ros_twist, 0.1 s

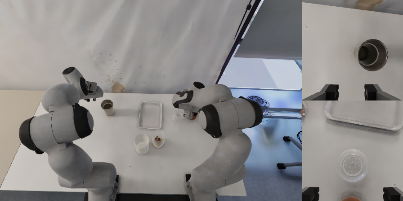R 473 -231 126, -1 16 -99, 100 10 0, 76. L 489 404 235, 0 -16 -99, 1 -99 16, 30. Camera -158 23 1181, 56 -2 -83, -1 -100 1

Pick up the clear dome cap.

right_twist: {linear: {x: 0.000, y: 0.009, z: 0.005}, angular: {x: -0.45, y: -0.03, z: -0.03}}
right_gripper: {position: 0.078}
left_twist: {linear: {x: 0.000, y: 0.000, z: 0.000}, angular: {x: 0.00, y: 0.00, z: 0.00}}
left_gripper: {position: 0.030}
